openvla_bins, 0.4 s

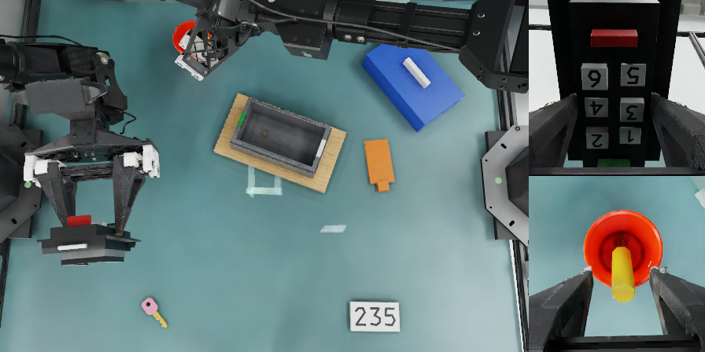R -100 -220 740, -44 -10 89, 51 -84 16, 39. L -201 62 551, 9 97 -23, -100 9 -3, 48. Camera 769, -1 -21 -98

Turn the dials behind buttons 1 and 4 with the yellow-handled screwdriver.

128 128 128 128 128 128 154 128 128 128 128 128 128 14
